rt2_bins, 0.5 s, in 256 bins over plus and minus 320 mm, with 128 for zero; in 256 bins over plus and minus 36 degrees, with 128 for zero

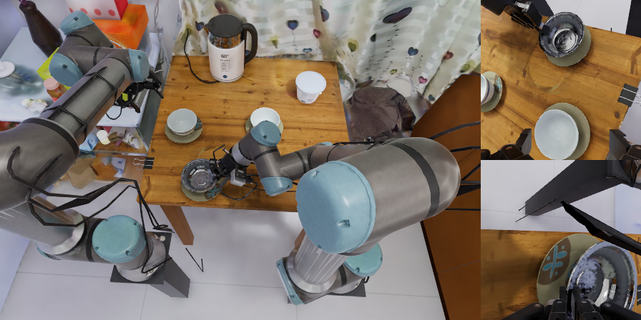R 270 89 69, 0 50 -87, -1 87 50, 9. L 443 314 229, -5 -41 -91, -42 84 -35, 87. Camera -198 -11 981, 51 2 -86, 5 -100 1

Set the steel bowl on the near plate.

0 128 128 124 128 128 128 255 128 128 128 128 128 128 0
